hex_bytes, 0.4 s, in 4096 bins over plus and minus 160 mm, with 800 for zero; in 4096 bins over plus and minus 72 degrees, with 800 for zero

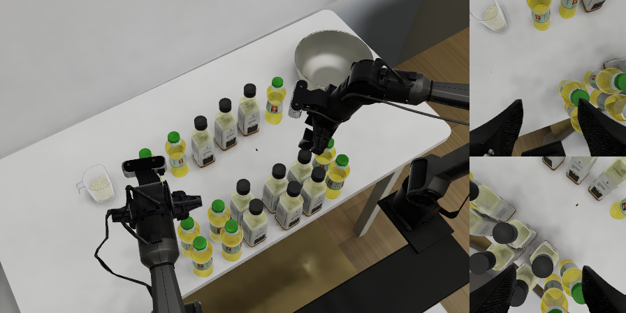R 159 907 606, -36 93 11, 29 0 96, 58. L -144 914 426, -7 93 37, 98 0 20, 58. Camera 1150, 0 86 52, 100 0 0

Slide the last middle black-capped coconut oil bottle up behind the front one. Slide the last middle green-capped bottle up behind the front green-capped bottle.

done
